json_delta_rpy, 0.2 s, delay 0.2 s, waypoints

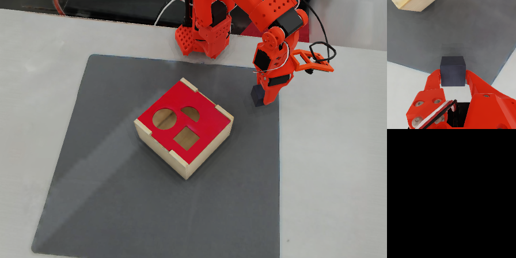R 115 126 56, -2 0 -100, -93 -37 2, 28. Camera 422 40 533, -42 -6 -91, -13 99 0

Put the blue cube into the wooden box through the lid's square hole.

{"arm": {"position": {"x": 3.7, "y": -0.8, "z": 2.7}, "rotation": {"roll": -0.7, "pitch": 0.5, "yaw": 0.2}, "grip": 0.00}}
